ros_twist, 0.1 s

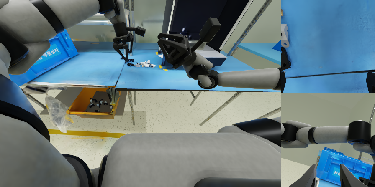R 366 -7 222, -6 87 49, 95 -10 30, 26. L 531 126 112, -3 -18 -98, -99 15 0, 90. Base. Camera 62 60 296, 69 -1 -72, 0 -100 0

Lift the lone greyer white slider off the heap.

right_twist: {linear: {x: 0.000, y: 0.000, z: 0.000}, angular: {x: 0.00, y: 0.00, z: 0.00}}
right_gripper: {position: 0.025}
left_twist: {linear: {x: 0.000, y: 0.000, z: 0.000}, angular: {x: 0.00, y: 0.00, z: 0.00}}
left_gripper: {position: 0.089}
cmd_vel: {linear: {x: 0.051, y: 0.008}, angular: {z: -0.02}}
